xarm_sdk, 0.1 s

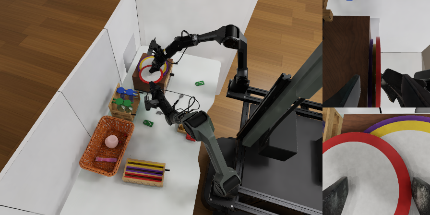R 503 -225 163, 55 21 -81, 11 -98 -17, 67. L 467 -102 149, 71 -71 0, 1 1 100, 46. Camera 206 568 1107, 15 -50 -85, -96 -29 0
right.set_servo_cartesian([503.4, -225.3, 163.0, -167.9, -34.3, -0.3])
right.set_gripper_position(575)
left.set_servo_cartesian([466.5, -101.7, 149.4, 89.8, 0.7, 45.1])
left.set_gripper_position(392)

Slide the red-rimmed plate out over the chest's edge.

right.set_servo_cartesian([506.9, -255.3, 179.9, -167.8, -34.4, -0.2])
right.set_gripper_position(573)
left.set_servo_cartesian([471.4, -113.9, 149.3, 89.6, 0.5, 44.8])
